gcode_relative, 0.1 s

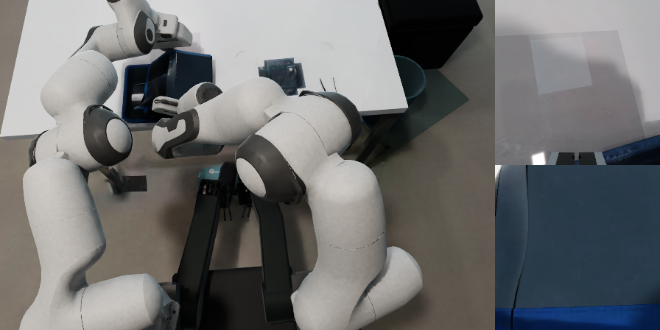R 554 123 49, 35 39 -85, -8 -90 -44, 2. L 804 161 56, 13 -28 -95, -20 -95 25, 3. Camera 2 -49 983, 37 -2 -93, -8 -100 -1

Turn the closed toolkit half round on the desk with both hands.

T1 G91 G1 X-0.7 Y-3.9 Z0.4 A0.1 B0.3 C0.1 S0.0
T2 G91 G1 X-1.1 Y1.7 Z0.1 A-0.2 B0.1 C0.2 S0.0
